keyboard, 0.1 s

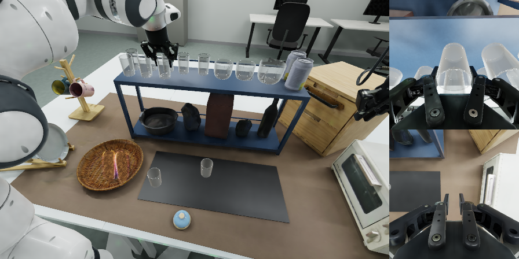R 483 296 387, 3 97 26, 99 0 -15, 22. L -120 292 715, 5 94 34, -99 0 14, 54. Camera 700, 1 68 73, 100 -2 0

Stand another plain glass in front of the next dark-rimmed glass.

L> z13
